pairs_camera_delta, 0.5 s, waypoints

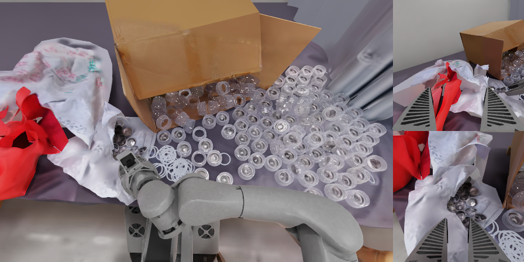R -244 117 611, -54 -11 84, 74 -53 41, 47. L -483 144 314, 0 -66 75, 96 22 19, 118. Camera 690, -1 -45 -89

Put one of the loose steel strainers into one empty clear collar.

R: position x=-29 y=-64 z=+85 rotation rx=+1.8 ry=+8.8 rz=-0.6 grip=+1
